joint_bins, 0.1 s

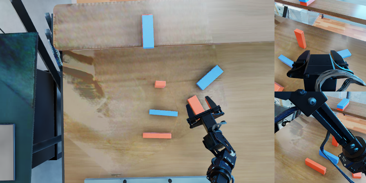R joints -42 24 29 -90 -51 41, 349 -145 100, 79 32 -52, 40 -91 5, 55. Camera 352 1 845, 5 4 -100, 0 -100 -4

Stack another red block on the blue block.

124 132 125 118 127 129 255
